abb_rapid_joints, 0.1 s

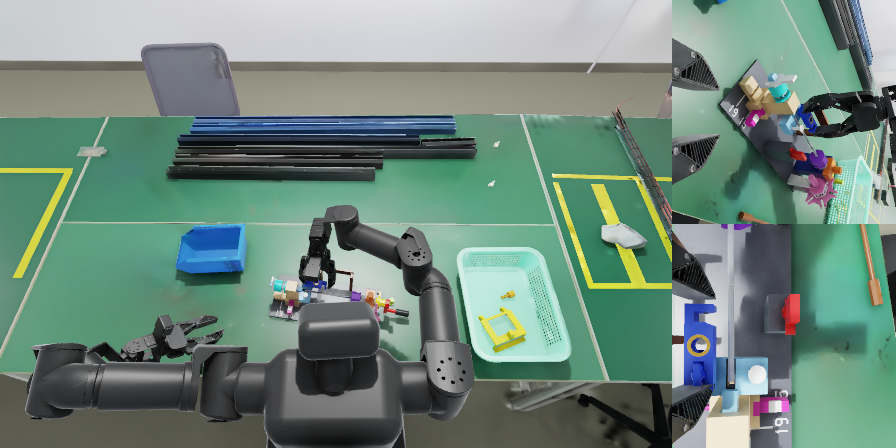R joints -81 -6 99 -59 -2 -28 80, 407 73 114, -25 4 -97, 16 99 0, 76. L joints -15 113 -87 -109 53 -53 -22, 228 358 193, 49 -72 -49, -82 -57 1, 42. Camera -161 -12 1384, 54 1 -84, 1 -100 -1
T_ROB_R: MoveAbsJ [-81.1,-6.0,98.7,-58.5,-2.3,-28.2,79.6], vmax, fine, tool0;
T_ROB_R: g_MoveTo 76.0;
T_ROB_L: MoveAbsJ [-15.2,112.9,-87.1,-108.9,53.2,-53.3,-22.4], vmax, fine, tool0;
T_ROB_L: g_MoveTo 41.9;

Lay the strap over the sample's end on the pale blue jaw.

T_ROB_R: MoveAbsJ [-81.0,-5.9,98.6,-58.2,-2.3,-28.4,79.6], vmax, fine, tool0;
T_ROB_R: g_MoveTo 35.0;
T_ROB_L: g_MoveTo 43.1;
